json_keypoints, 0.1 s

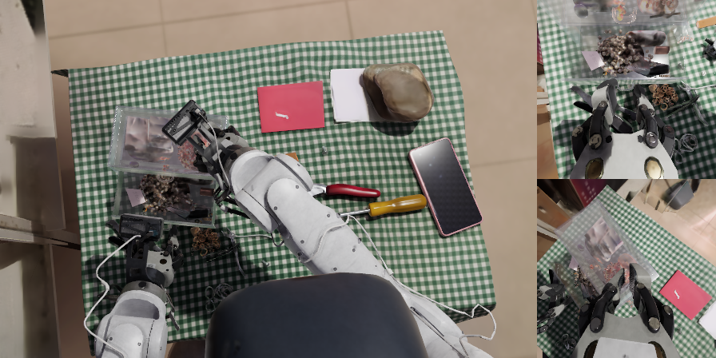R 457 92 111, 57 46 -69, 63 -78 0, 7. L 310 188 30, 73 -17 -66, -23 -97 0, 26. Camera 184 11 1301, 15 -2 -99, -14 -99 0
{"right": {"points": [389.5, 37.4, 193.9, 448.9, 102.6, 111.4, 465.9, 81.7, 111.5]}, "left": {"points": [222.1, 209.0, 108.6, 304.5, 165.7, 29.5, 315.3, 210.3, 29.6]}}

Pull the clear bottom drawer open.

{"right": {"points": [386.6, 35.9, 184.5, 443.9, 100.0, 99.7, 460.9, 79.0, 99.7]}, "left": {"points": [219.9, 209.9, 108.5, 305.5, 179.3, 29.5, 310.2, 198.7, 29.6]}}
